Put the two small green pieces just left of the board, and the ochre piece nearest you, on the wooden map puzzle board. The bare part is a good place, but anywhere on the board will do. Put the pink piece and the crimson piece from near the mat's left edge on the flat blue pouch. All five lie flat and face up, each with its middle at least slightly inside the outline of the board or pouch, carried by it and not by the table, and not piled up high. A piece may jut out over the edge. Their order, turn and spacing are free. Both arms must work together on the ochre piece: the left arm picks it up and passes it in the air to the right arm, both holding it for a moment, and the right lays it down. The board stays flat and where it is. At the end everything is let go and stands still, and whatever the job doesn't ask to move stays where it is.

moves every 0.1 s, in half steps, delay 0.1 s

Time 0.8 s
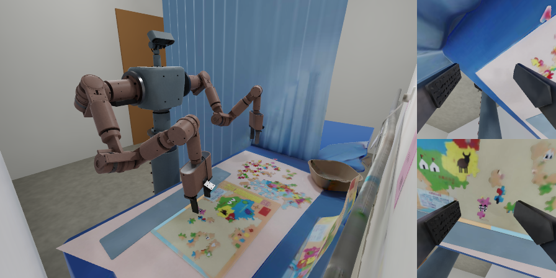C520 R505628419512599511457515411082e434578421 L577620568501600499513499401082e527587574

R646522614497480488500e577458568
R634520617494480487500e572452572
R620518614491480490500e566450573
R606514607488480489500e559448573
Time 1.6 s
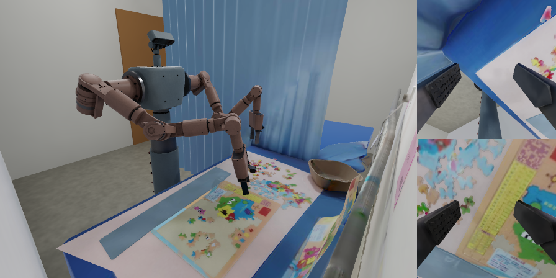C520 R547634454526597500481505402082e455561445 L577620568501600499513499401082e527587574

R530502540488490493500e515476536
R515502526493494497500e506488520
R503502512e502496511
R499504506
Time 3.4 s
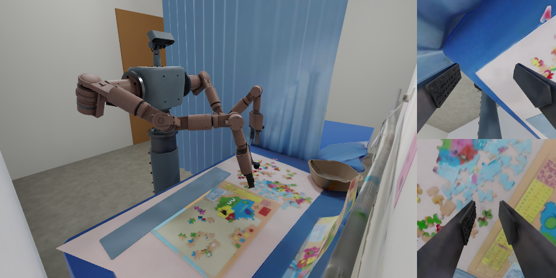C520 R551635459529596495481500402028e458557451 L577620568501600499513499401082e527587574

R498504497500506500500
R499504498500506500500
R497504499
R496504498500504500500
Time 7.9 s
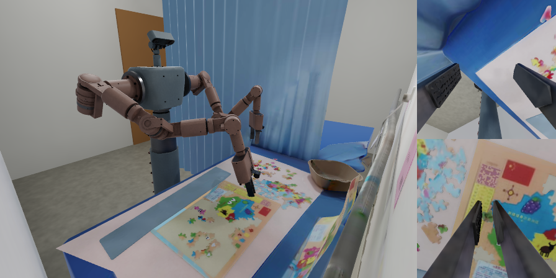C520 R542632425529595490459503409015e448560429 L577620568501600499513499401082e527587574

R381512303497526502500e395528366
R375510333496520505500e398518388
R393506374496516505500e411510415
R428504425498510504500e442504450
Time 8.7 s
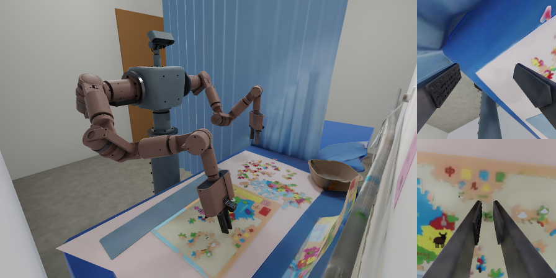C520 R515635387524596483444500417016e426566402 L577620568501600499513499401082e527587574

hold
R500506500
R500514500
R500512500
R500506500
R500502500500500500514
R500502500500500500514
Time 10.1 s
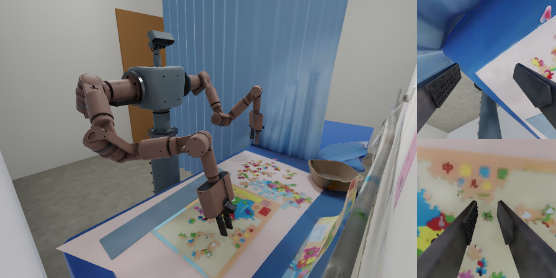C520 R515635388524596483444500417036e425566402 L577620568501600499513499401082e527587574

R500472500499500498521
R500470500499500498507
R499476498
R501486497
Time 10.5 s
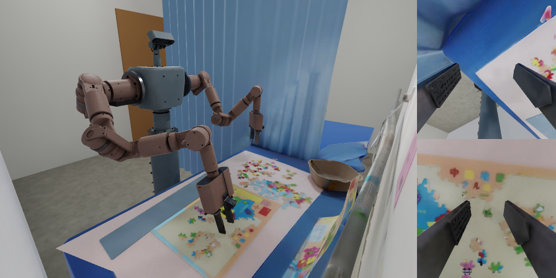C520 R515630388525595483444500417049e425564401 L577620568501600499513499401082e527587574

R502496499
hold
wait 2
L504500495e503498501
L518498483501500497500e508496502
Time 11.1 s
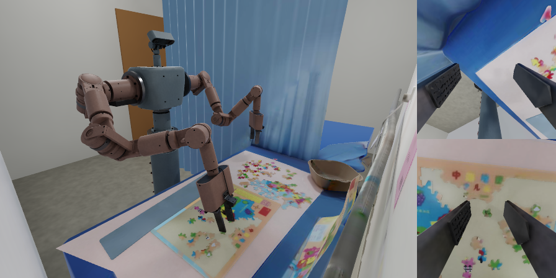C520 R515630388525595483444500417049e426564401 L577621568501600499514499401082e527587574

L533496466500500493500e516492502
L546496450500500493500e522486504
L551496437500498493500e529480504
L553498425499496491500e535478505
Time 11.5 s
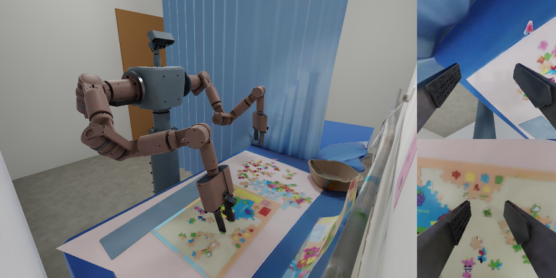C520 R515630388525595483444500417049e426564401 L585620558506600499516498401082e531584575

L550502416497496492500e538474506
L541510417498492497500e539470508
L533516420497488499500e542466508
L524522428498484501500e542464508
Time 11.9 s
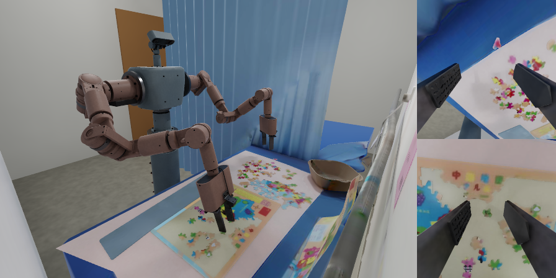C520 R515630388525595483444500417049e426564401 L594622540509600497523495403082e539578576

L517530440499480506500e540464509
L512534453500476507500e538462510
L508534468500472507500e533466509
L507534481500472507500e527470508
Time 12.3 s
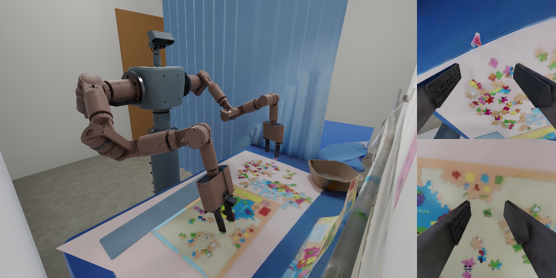C520 R515630388525595483444500417049e426564401 L596629529505600498541496409082e546572578

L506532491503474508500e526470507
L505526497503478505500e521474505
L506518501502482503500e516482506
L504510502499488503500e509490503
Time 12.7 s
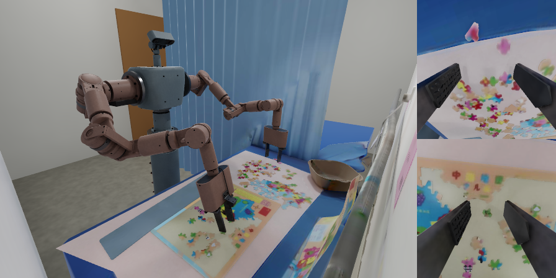C520 R515630388525595483444500417049e426564401 L597635528500600500557499418082e551567579

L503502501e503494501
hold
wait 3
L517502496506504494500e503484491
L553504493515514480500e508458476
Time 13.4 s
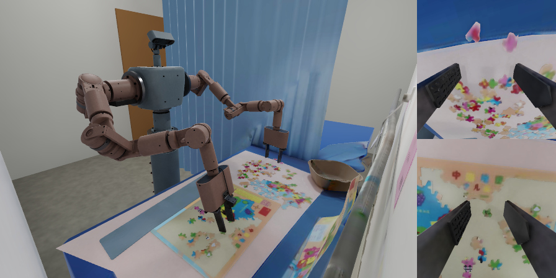C520 R515630388525595483444500417049e426564401 L598636528502600501558500419082e552564578

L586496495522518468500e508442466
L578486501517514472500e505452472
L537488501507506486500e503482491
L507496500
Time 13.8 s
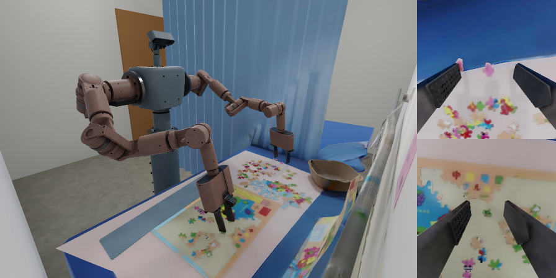C520 R515630388525595483444500417049e426564401 L612635527520597511550499413082e553557574

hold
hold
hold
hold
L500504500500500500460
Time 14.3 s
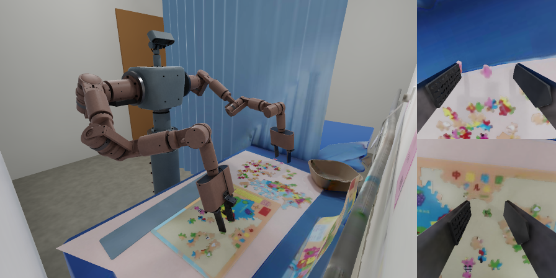C520 R515630388525595483444500417049e426564401 L612634527520597511550499413082e553557574

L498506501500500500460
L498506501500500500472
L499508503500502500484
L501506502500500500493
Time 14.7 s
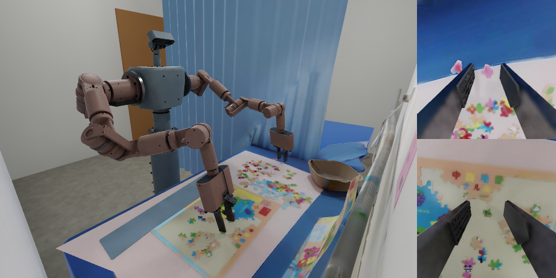C520 R515630388525595483444500417049e426564401 L612636527520597511550499413034e553557574

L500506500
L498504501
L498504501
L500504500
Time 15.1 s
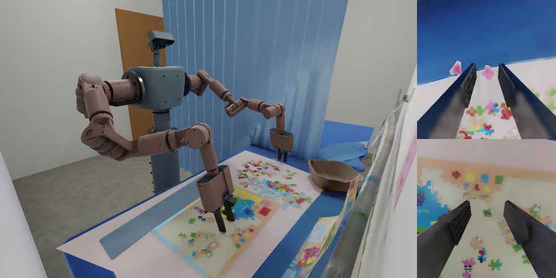C520 R515630388525595483444500417049e426564401 L612637527520597510550499413033e553558574

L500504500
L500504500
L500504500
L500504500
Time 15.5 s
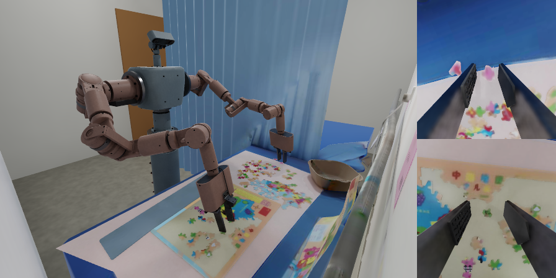C520 R515630388525595483444500417049e426564401 L612637528520597511550499413033e552558574

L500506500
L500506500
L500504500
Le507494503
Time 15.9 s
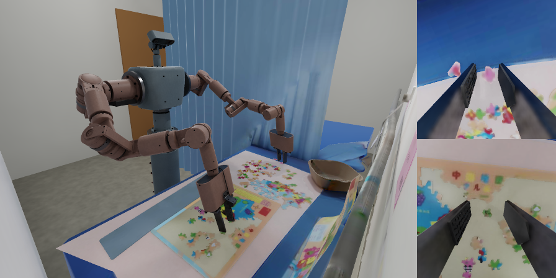C520 R515630388525595483444500417049e426564401 L612638528520597511550499413033e552558574

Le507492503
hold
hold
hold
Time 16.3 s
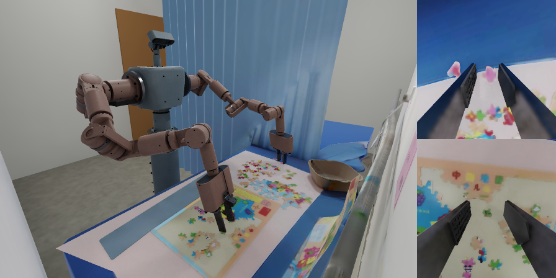C520 R515630388525595483444500417049e426564401 L612639528520597511550500413033e553558575

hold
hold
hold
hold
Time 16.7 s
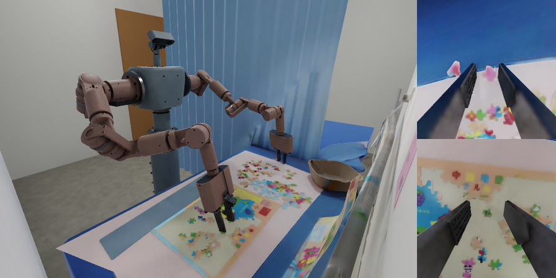C520 R515630388525595483444500417049e426564401 L611639528520597511550500413033e553558575

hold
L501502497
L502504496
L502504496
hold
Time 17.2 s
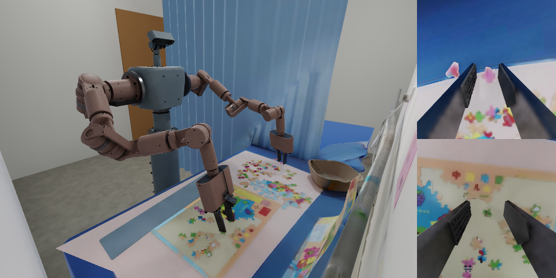C520 R515630388525595483444500417049e426564401 L612640528520597511550500414033e553557574

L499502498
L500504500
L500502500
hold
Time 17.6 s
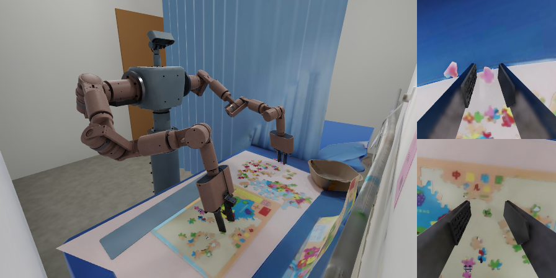C520 R515630388525595483444500417049e426564401 L612640527520597511550499414033e553557574

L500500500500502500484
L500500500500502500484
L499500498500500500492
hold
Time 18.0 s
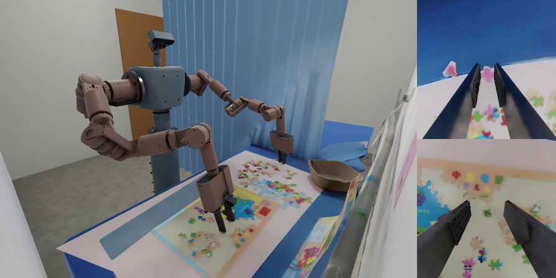C520 R515630388525595483444500417049e426564401 L612640527520597511550499413020e553557574

L500492500
L500484500
L500476500500500500507
L500472500
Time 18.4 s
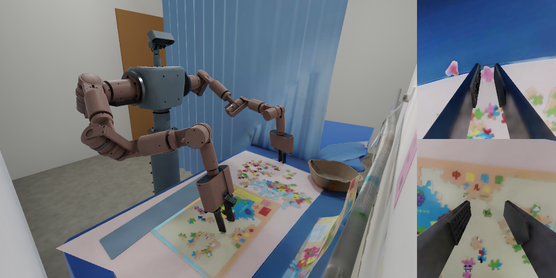C520 R515630388525595483444500417049e426564401 L612637527520597511549500413020e553556574

L502470499
L502472499
L500484500
L500494500
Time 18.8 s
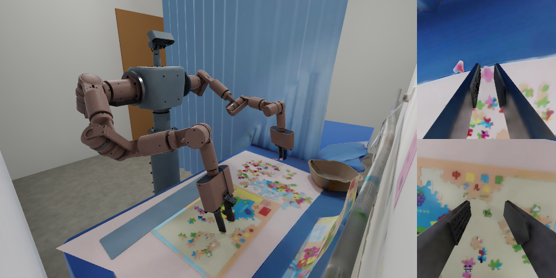C520 R515630388525595483444500417049e426564401 L612632527520597511549500413020e554555574

hold
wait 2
L496500493500504500500e499500498
L482502476500520500500e495508496
L460502452503540501500e489520495
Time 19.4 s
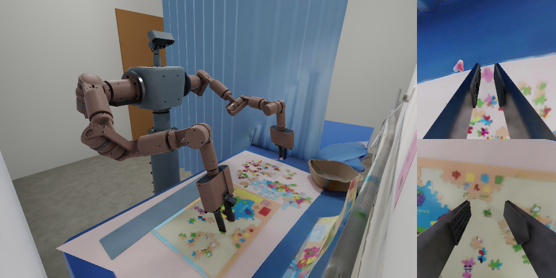C520 R515630388525595483444500417049e426564401 L610632524521597509540500408020e553557574

L435506433503558501500e483528492
L406506414503574501500e478538493
L379510410504582502500e474542493
L355512410504592502500e471546493
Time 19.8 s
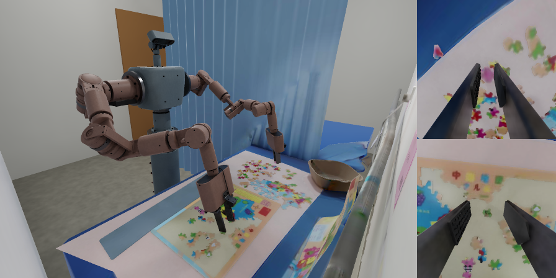C520 R515630388525595483444500417049e426564401 L593632508523597501493502400020e549563573

L332512418501598502500e468550495
L314510432499598503500e464552497
L307508449501596504500e463546496
L309504467499592503500e465542495
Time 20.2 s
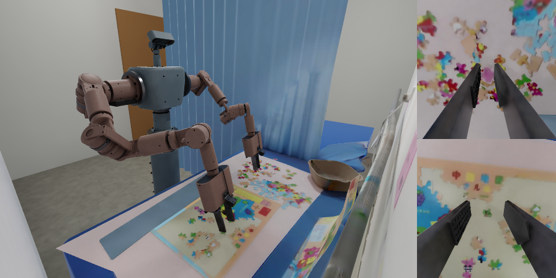C520 R515630388525595483444500417049e426564401 L555634493517598486427503431020e543572572

L325498483498582504500e467538498
L350496495496568505500e470532498
L387496501497550502500e478522500
L430498504498530501500e487514499
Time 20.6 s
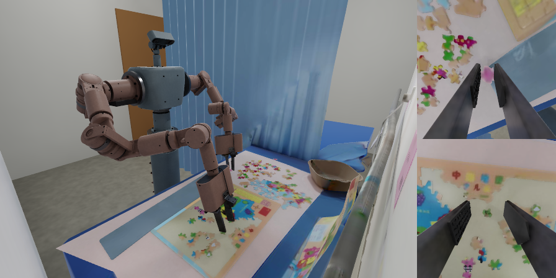C520 R515630388525595483444500417049e426564401 L523633492505597478402501479020e537579572

L474498501498510501500e496506501
L496498501
hold
hold
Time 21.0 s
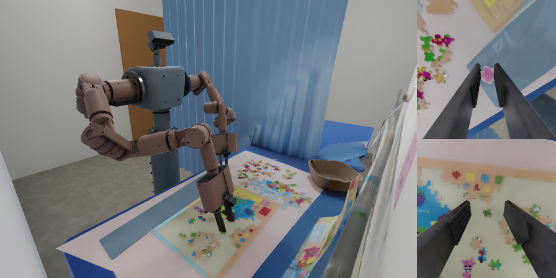C520 R515630388525595483444500417049e426564401 L520633492504597477402500481020e536580572

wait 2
L500508500
L499516498
L500518500e468530500
L501518502e460536501
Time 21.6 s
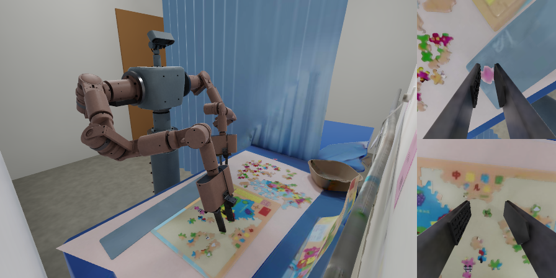C520 R515630388525595483444500417049e426564401 L521636492505597477402501482020e534582572

L493512500
L496504501
L500502500
L500502500500500500514e479514497
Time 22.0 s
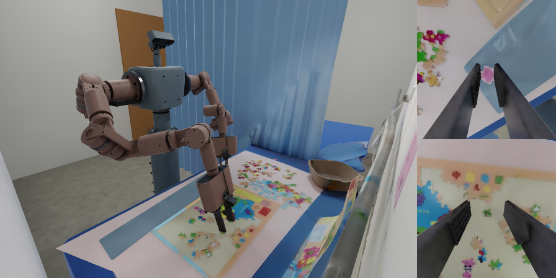C520 R515630388525595483444500417049e426564401 L521637492505597477402500481024e530586573

L500500500500500500514e478512496
L497500499500500500505
hold
hold
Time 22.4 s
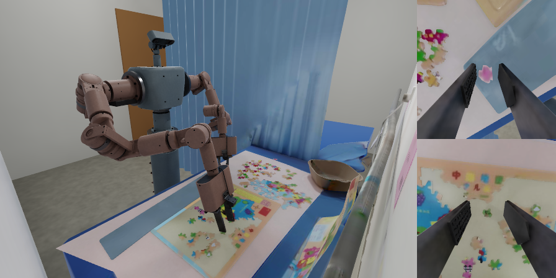C520 R515630388525595483444500417049e426564401 L520637492504597477402500481033e529587572

hold
L500494500
L500486500
L500478500500500500518
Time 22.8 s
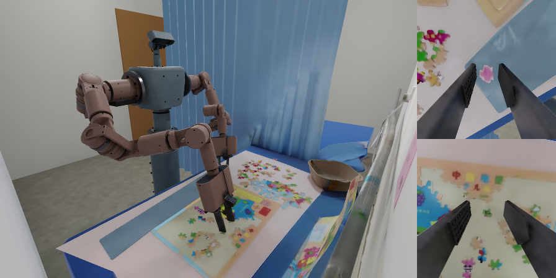C520 R515630388525595483444500417049e426564401 L520636492505597478402500482033e528586572

L502472499500500500518e488496486
L501470497500500500505e487496485
L498474497
L499488498
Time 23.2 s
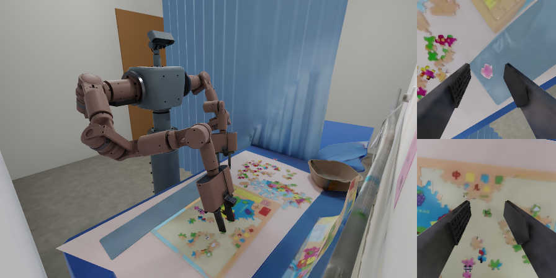C520 R515630388525595483444500417049e426564401 L520631492505597478402500481051e527586570

hold
hold
hold
L519502504502494499500e504498502
L571508512504478499500e517492508
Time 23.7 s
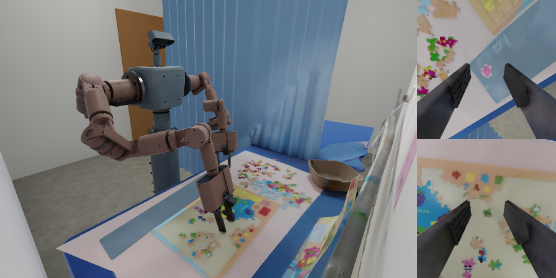C520 R515630388525595483444500417049e426564401 L524631492505598479402500478051e530584570

L636514527507456500500e534484515
L691518550512438499500e551476521
L720516576513426501500e559466527
L728512602511418505500e563462532
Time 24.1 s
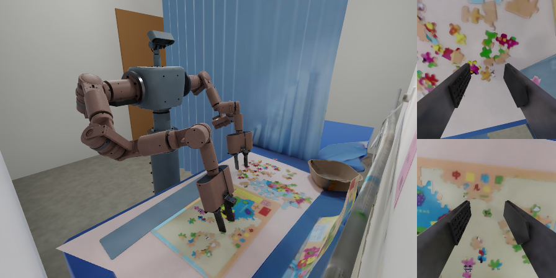C520 R515630388525595483444500417050e426564401 L557634502511599489418503442051e537580574

L712508625508418509500e562458535
L685504636508418512500e558456536
L645502629505426514500e550458531
L606502614502440513500e542464530
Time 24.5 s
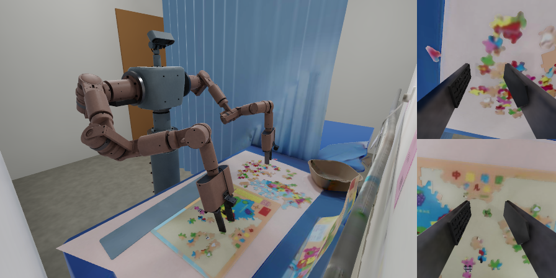C520 R515630388525595483444500417050e426564401 L595636528506600500464502407051e548573580

L570500586499456510500e530472523
L539500551498472508500e517482515
L515498519499488503500e508492504
L505498504
